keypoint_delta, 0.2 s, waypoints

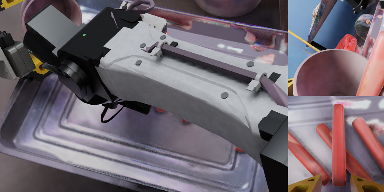R -44 544 331, 19 84 50, 92 3 -40, 30. L -175 463 388, 88 1 48, 25 84 -48, 84. Camera 845, -5 87 49, 100 6 0

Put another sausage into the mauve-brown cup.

R506510508498502500506500497 L500500500497491505503509495
